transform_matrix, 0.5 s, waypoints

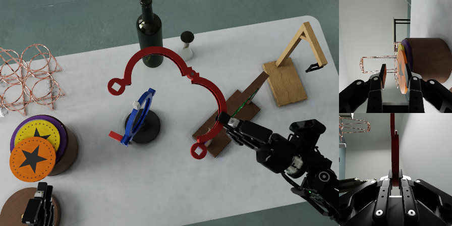R 380 -104 341, 58 76 30, -19 -23 95, 13. L 312 330 158, 98 -16 -12, -12 0 -99, 36. Camera 202 34 1011, 29 -4 -96, -14 -99 0
right matrix: -0.794 -0.194 0.576 0.380 0.608 -0.232 0.759 -0.104 -0.014 0.953 0.302 0.341; gripper: 0.013
left matrix: -0.163 -0.120 0.979 0.312 -0.986 -0.001 -0.164 0.330 0.021 -0.993 -0.118 0.158; gripper: 0.036

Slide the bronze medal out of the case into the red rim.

right matrix: -0.793 -0.187 0.580 0.379 0.610 -0.236 0.757 -0.104 -0.005 0.954 0.301 0.339; gripper: 0.000
left matrix: -0.172 -0.104 0.980 0.325 -0.985 0.021 -0.171 0.377 -0.003 -0.994 -0.106 0.139
